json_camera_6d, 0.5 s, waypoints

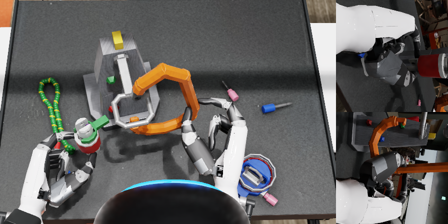R 40 -11 717, -61 -79 5, 79 -61 9, 14, tips 5 86 180, -5 118 177, -14 82 116, -32 84 115, -51 89 116. L -130 58 780, 83 -53 20, 56 74 -37, 28, tips -3 -79 182, -12 -124 179, -21 -81 116, -38 -83 114, -56 -87 113. Camera 861, 3 -42 -91
{"right": {"position": [0.040, -0.011, 0.717], "rotation": [0.036, -0.093, -0.995, 0.789, -0.609, 0.085], "gripper": 0.014, "thumb": [0.005, 0.086, 0.180], "index": [-0.005, 0.118, 0.177], "middle": [-0.014, 0.082, 0.116], "ring": [-0.032, 0.084, 0.115], "little": [-0.051, 0.089, 0.116]}, "left": {"position": [-0.130, 0.058, 0.780], "rotation": [-0.044, -0.417, -0.908, 0.562, 0.741, -0.368], "gripper": 0.028, "thumb": [-0.003, -0.079, 0.182], "index": [-0.012, -0.124, 0.179], "middle": [-0.021, -0.081, 0.116], "ring": [-0.038, -0.083, 0.114], "little": [-0.056, -0.087, 0.113]}}

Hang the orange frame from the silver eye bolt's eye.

{"right": {"position": [0.030, -0.004, 0.730], "rotation": [0.019, -0.106, -0.994, 0.783, -0.616, 0.080], "gripper": 0.000, "thumb": [0.005, 0.085, 0.181], "index": [-0.005, 0.118, 0.178], "middle": [-0.014, 0.082, 0.116], "ring": [-0.032, 0.084, 0.115], "little": [-0.051, 0.089, 0.116]}, "left": {"position": [-0.131, 0.058, 0.780], "rotation": [-0.045, -0.419, -0.907, 0.563, 0.739, -0.369], "gripper": 0.000, "thumb": [-0.003, -0.079, 0.182], "index": [-0.012, -0.123, 0.179], "middle": [-0.021, -0.081, 0.116], "ring": [-0.038, -0.083, 0.114], "little": [-0.056, -0.087, 0.113]}}
